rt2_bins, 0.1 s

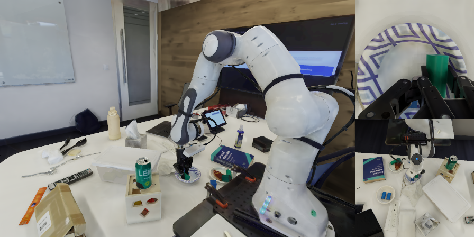R 444 -20 37, -23 1 -97, -3 100 2, 29. Camera -100 559 650, 69 -64 -34, -67 -74 4

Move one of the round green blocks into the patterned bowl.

0 128 128 127 128 128 128 255
